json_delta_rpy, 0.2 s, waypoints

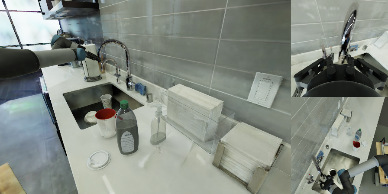R 818 358 246, 69 -52 -50, -60 -80 1, 44. Camera 163 -550 461, 72 53 -45, 59 -81 -2

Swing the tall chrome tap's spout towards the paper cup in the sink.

{"arm": {"position": {"x": 2.8, "y": 6.2, "z": -0.9}, "rotation": {"roll": 0.1, "pitch": 0.1, "yaw": -0.5}}}
